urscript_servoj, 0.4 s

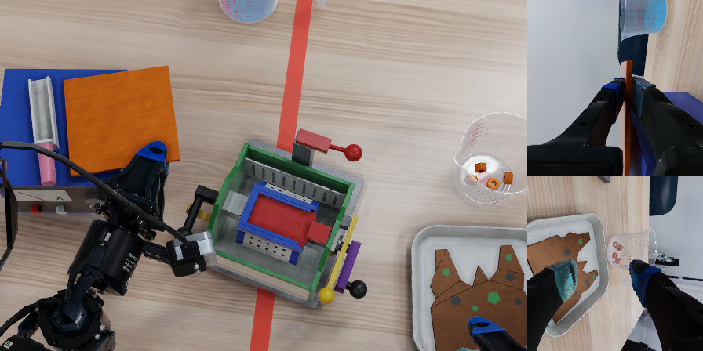R joints -35 58 -29 91 -37 -32 1, 197 -200 104, 83 36 -43, 48 -4 88, 41. L joints -2 -18 31 59 66 35 4, 348 126 109, 97 -22 -7, -8 -3 -100, 4. Camera 57 -20 913, 33 4 -94, 13 -99 0
servoj([-0.6160, 1.0075, -0.5003, 1.5913, -0.6425, -0.5570, 0.0216]) # right
rq_move(138) # right
servoj([-0.0274, -0.3227, 0.5367, 1.0366, 1.1481, 0.6124, 0.0636]) # left
rq_move(244) # left

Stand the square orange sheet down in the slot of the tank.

servoj([-0.6072, 1.0809, -0.4317, 1.7367, -0.2889, -0.3756, 0.0844]) # right
rq_move(176) # right
servoj([0.0301, -0.4008, 0.5307, 1.2884, 1.1310, 0.5329, 0.0360]) # left
rq_move(255) # left
